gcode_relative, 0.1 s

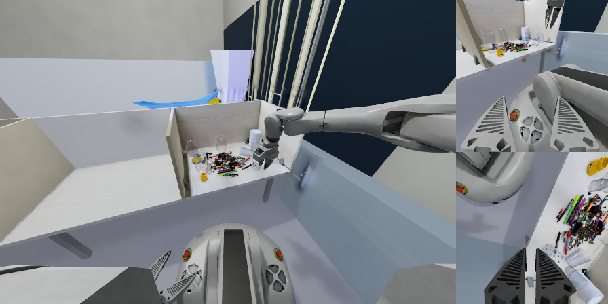R 474 -184 175, 32 -6 -94, 74 64 21, 23. L 52 202 51, 74 -42 -53, -50 -87 0, 119. Base. Camera -119 28 657, 84 0 -54, 0 -100 0

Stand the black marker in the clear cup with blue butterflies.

T1 G91 G1 X0.0 Y0.0 Z0.0 A0.0 B0.0 C0.0 S22.0
T2 G91 G1 X0.0 Y0.0 Z0.0 A0.0 B0.0 C0.0 S118.7
M100 (base) 4.2 2.4 -0.1
